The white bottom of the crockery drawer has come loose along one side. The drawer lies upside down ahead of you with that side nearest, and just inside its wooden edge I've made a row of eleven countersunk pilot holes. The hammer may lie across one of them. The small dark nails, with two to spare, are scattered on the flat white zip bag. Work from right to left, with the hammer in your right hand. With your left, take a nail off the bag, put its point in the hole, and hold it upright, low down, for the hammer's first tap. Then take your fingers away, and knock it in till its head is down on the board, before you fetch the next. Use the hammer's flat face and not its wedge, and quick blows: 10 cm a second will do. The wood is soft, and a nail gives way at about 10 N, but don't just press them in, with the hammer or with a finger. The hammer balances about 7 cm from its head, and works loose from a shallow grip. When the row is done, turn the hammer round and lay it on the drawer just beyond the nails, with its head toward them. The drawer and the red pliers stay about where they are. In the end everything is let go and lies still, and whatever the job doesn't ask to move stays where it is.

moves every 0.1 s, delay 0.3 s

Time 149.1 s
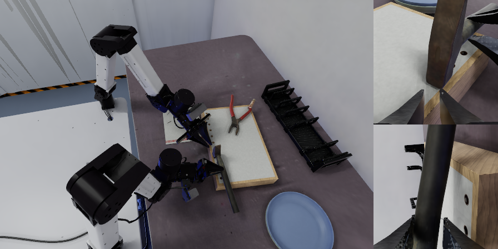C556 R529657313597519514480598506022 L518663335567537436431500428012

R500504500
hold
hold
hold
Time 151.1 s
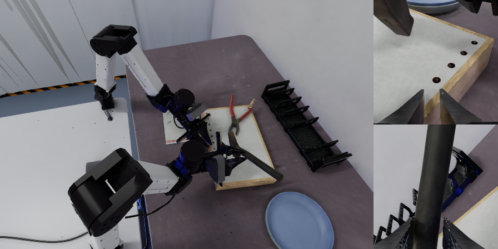C556 R546645319597507524511572432022 L518663335567537436431500428012

R514492509481495488490
R514492509482496487490
R513493509482496487490
R512494508482497487490
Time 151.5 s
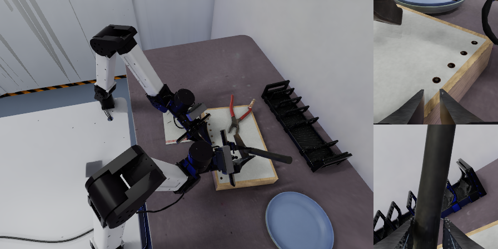C556 R552644321597502526521553418022 L518663335567537436431500428012

R511493508482497486490
R510494507482497486490
R510499507483497487490
R510503508486498488490
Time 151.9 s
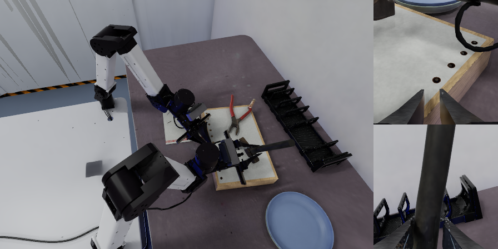C556 R557644323596496528528528408022 L518663335567537436431500428012

R506501507492498492490
R501501505497497495490
R500501503501497497490
R500502503502497498490
